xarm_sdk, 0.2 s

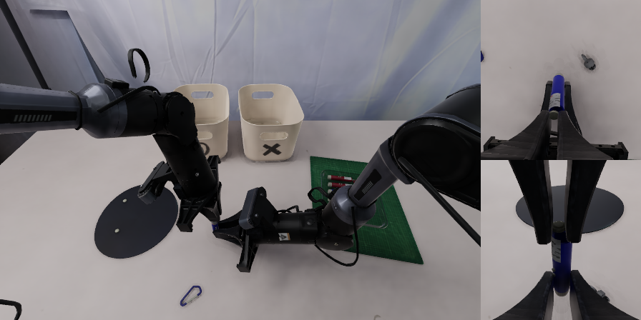R 255 40 51, 21 91 -37, 97 -23 -2, 12. L 257 52 109, -7 -24 -97, 98 -21 -1, 7. Camera -9 1 493, 74 -1 -68, -1 -100 0
right.set_servo_cartesian([254.7, 39.7, 50.8, -177.3, -68.3, 74.2])
right.set_gripper_position(102)
left.set_servo_cartesian([256.7, 52.3, 109.0, -179.1, 14.5, 77.8])
left.set_gripper_position(60)

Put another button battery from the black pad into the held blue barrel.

right.set_servo_cartesian([254.6, 39.8, 50.9, -177.3, -68.2, 74.3])
right.set_gripper_position(0)
left.set_servo_cartesian([257.0, 50.6, 106.2, -178.8, 15.7, 77.6])
left.set_gripper_position(0)
